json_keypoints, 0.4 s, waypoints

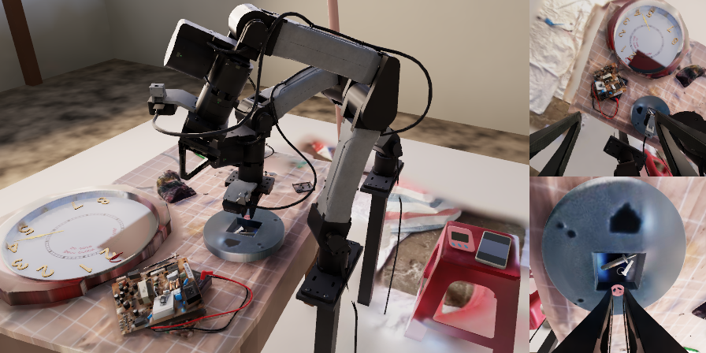R 227 189 53, 4 8 -100, 98 17 6, 16. L 222 394 296, 41 20 -89, 47 -88 2, 98. Camera -200 939 644, 39 -77 -50, -89 -45 -1
{"right": {"points": [221.6, 179.7, 172.6, 209.1, 185.9, 52.1, 244.6, 192.1, 54.1]}, "left": {"points": [172.9, 370.1, 403.0, 249.9, 342.3, 297.1, 194.2, 446.6, 295.3]}}

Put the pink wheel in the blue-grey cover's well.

{"right": {"points": [216.5, 183.3, 163.7, 205.4, 190.6, 43.2, 238.5, 196.3, 45.2]}, "left": {"points": [172.9, 370.1, 402.9, 249.9, 342.3, 297.1, 194.3, 446.6, 295.3]}}
